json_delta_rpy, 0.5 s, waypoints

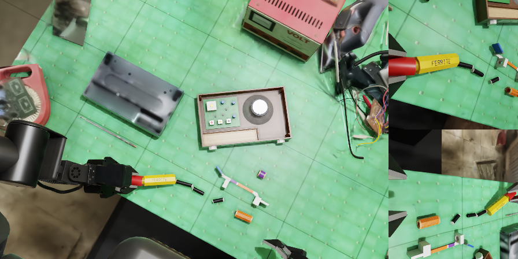R 165 -175 63, 0 71 -71, 100 0 0, 41. L 162 193 42, 23 -52 -83, -91 -42 1, 25. Camera 202 35 1059, 14 8 -99, 48 -88 0

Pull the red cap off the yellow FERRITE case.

{"right": {"position": {"x": -0.1, "y": 0.2, "z": 0.0}}, "left": {"position": {"x": 3.2, "y": -117.6, "z": 0.7}, "rotation": {"roll": -0.3, "pitch": -0.9, "yaw": -24.3}, "grip": 0.00}}
